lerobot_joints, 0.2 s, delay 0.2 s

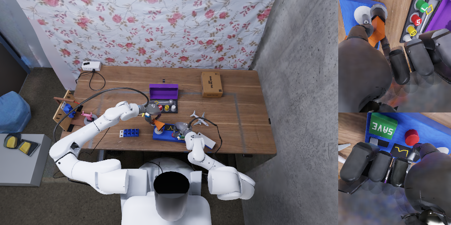R joints -57 -41 -46 -144 -58 -60 44, 388 -38 83, -8 30 -95, -95 27 16, 0, tips -48 -160 222, -50 -164 224, -21 -142 134, -1 -145 130, 17 -146 120. L joints 19 67 50 -126 26 -9 -36, 437 86 161, 5 18 -98, 78 -62 -8, 18, tips -72 154 213, -75 183 215, -35 150 115, -16 152 116, 7 158 113. Camera -142 16 1306, 49 -2 -87, 0 -100 2
{"right_j1.pos": -57.4, "right_j2.pos": -41.4, "right_j3.pos": -45.9, "right_j4.pos": -143.7, "right_j5.pos": -58.0, "right_j6.pos": -60.3, "right_j7.pos": 44.0, "right_grip.pos": 0, "right_thumb_x.pos": -48.2, "right_thumb_y.pos": -159.7, "right_thumb_z.pos": 222.2, "right_index_x.pos": -50.4, "right_index_y.pos": -163.5, "right_index_z.pos": 223.6, "right_middle_x.pos": -20.5, "right_middle_y.pos": -141.7, "right_middle_z.pos": 133.6, "right_ring_x.pos": -0.7, "right_ring_y.pos": -144.8, "right_ring_z.pos": 129.9, "right_little_x.pos": 17.2, "right_little_y.pos": -145.5, "right_little_z.pos": 119.5, "left_j1.pos": 19.1, "left_j2.pos": 67.3, "left_j3.pos": 50.0, "left_j4.pos": -126.3, "left_j5.pos": 26.2, "left_j6.pos": -9.1, "left_j7.pos": -36.0, "left_grip.pos": 19, "left_thumb_x.pos": -72.0, "left_thumb_y.pos": 154.0, "left_thumb_z.pos": 213.4, "left_index_x.pos": -74.7, "left_index_y.pos": 183.3, "left_index_z.pos": 215.5, "left_middle_x.pos": -35.4, "left_middle_y.pos": 149.9, "left_middle_z.pos": 115.0, "left_ring_x.pos": -15.6, "left_ring_y.pos": 151.7, "left_ring_z.pos": 115.9, "left_little_x.pos": 7.3, "left_little_y.pos": 157.7, "left_little_z.pos": 113.4}

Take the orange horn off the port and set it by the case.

{"right_j1.pos": -58.1, "right_j2.pos": -40.9, "right_j3.pos": -45.2, "right_j4.pos": -143.5, "right_j5.pos": -58.3, "right_j6.pos": -59.7, "right_j7.pos": 44.4, "right_grip.pos": 0, "right_thumb_x.pos": -48.3, "right_thumb_y.pos": -159.5, "right_thumb_z.pos": 222.3, "right_index_x.pos": -50.4, "right_index_y.pos": -163.5, "right_index_z.pos": 223.6, "right_middle_x.pos": -20.6, "right_middle_y.pos": -141.7, "right_middle_z.pos": 133.6, "right_ring_x.pos": -0.7, "right_ring_y.pos": -144.8, "right_ring_z.pos": 129.9, "right_little_x.pos": 17.2, "right_little_y.pos": -145.5, "right_little_z.pos": 119.5, "left_j1.pos": 15.6, "left_j2.pos": 67.5, "left_j3.pos": 51.1, "left_j4.pos": -116.6, "left_j5.pos": 36.4, "left_j6.pos": -32.0, "left_j7.pos": -26.3, "left_grip.pos": 0, "left_thumb_x.pos": -72.5, "left_thumb_y.pos": 153.3, "left_thumb_z.pos": 213.6, "left_index_x.pos": -74.7, "left_index_y.pos": 183.3, "left_index_z.pos": 215.5, "left_middle_x.pos": -35.4, "left_middle_y.pos": 149.9, "left_middle_z.pos": 115.0, "left_ring_x.pos": -15.6, "left_ring_y.pos": 151.7, "left_ring_z.pos": 115.9, "left_little_x.pos": 7.3, "left_little_y.pos": 157.7, "left_little_z.pos": 113.4}
